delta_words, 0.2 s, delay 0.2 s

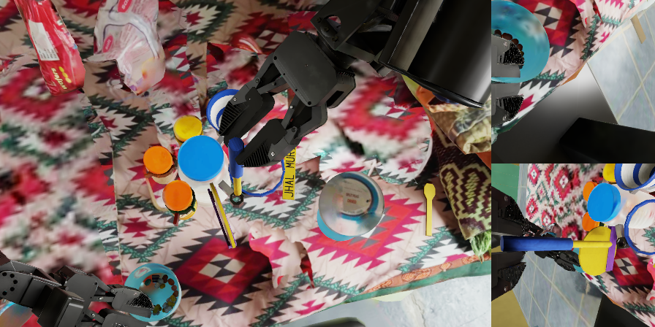R -8 515 216, -63 68 -39, 52 -1 -85, 19. L -178 797 18, 68 70 -21, -37 8 -93, 7. Camera 865, 0 94 35, 100 0 0

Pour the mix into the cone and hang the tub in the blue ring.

R left 3 down 10 near 2 ccw 2 close 19 L right 0 close 7
